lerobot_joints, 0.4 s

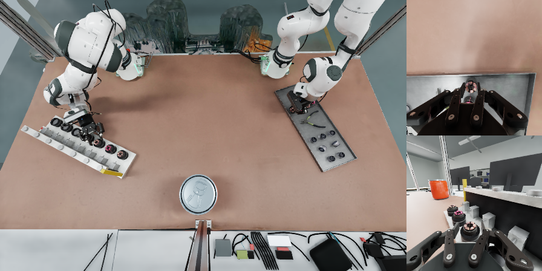R joints 32 60 -55 -143 145 71 -146, 544 -621 67, 85 48 -23, 49 -87 0, 61. L joints 14 3 -3 -167 7 169 77, 320 589 27, -2 -1 -100, -95 -31 2, 36. Camera 818 25 943, -33 -2 -94, 0 100 -2
{"right_j1.pos": 32.0, "right_j2.pos": 60.1, "right_j3.pos": -54.8, "right_j4.pos": -142.9, "right_j5.pos": 145.2, "right_j6.pos": 71.0, "right_j7.pos": -146.2, "right_grip.pos": 69, "left_j1.pos": 14.0, "left_j2.pos": 3.2, "left_j3.pos": -2.6, "left_j4.pos": -167.4, "left_j5.pos": 6.8, "left_j6.pos": 169.0, "left_j7.pos": 77.4, "left_grip.pos": 40}

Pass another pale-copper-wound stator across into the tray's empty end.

{"right_j1.pos": 32.0, "right_j2.pos": 60.1, "right_j3.pos": -54.8, "right_j4.pos": -142.9, "right_j5.pos": 145.2, "right_j6.pos": 71.0, "right_j7.pos": -146.2, "right_grip.pos": 69, "left_j1.pos": 14.2, "left_j2.pos": 4.0, "left_j3.pos": -1.5, "left_j4.pos": -167.8, "left_j5.pos": 7.9, "left_j6.pos": 171.7, "left_j7.pos": 76.5, "left_grip.pos": 0}
